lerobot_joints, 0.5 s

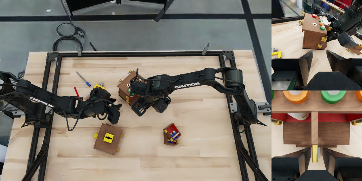R joints -9 123 86 -41 8 -146, 92 -19 32, 17 20 -97, 73 -68 -1, 22. L joints -2 84 25 20 -27 -40, 61 113 83, 42 -71 -57, -71 -65 27, 39. Camera -309 19 1022, 42 1 -91, -1 -100 -1
{"right_j1.pos": -9.4, "right_j2.pos": 122.9, "right_j3.pos": 86.2, "right_j4.pos": -40.9, "right_j5.pos": 7.6, "right_j6.pos": -146.3, "right_grip.pos": 27, "left_j1.pos": -2.3, "left_j2.pos": 83.8, "left_j3.pos": 25.2, "left_j4.pos": 19.5, "left_j5.pos": -27.1, "left_j6.pos": -39.6, "left_grip.pos": 48}

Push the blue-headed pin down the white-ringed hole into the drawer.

{"right_j1.pos": -8.9, "right_j2.pos": 119.0, "right_j3.pos": 87.1, "right_j4.pos": -45.7, "right_j5.pos": 7.7, "right_j6.pos": -145.7, "right_grip.pos": 28, "left_j1.pos": 4.7, "left_j2.pos": 78.7, "left_j3.pos": 27.8, "left_j4.pos": 6.7, "left_j5.pos": -16.4, "left_j6.pos": -26.4, "left_grip.pos": 41}
